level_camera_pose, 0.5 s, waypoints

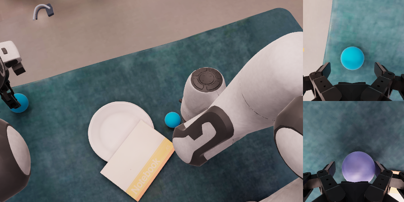R 122 956 348, 1 100 0, -47 0 -88, 74. L -425 893 443, 0 100 0, 52 0 -85, 85. Camera 988, 0 90 43, 100 0 0
R531739337501600500453500412074 L394723361500600500552500415085

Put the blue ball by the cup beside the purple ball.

L393738361501600500552499415085
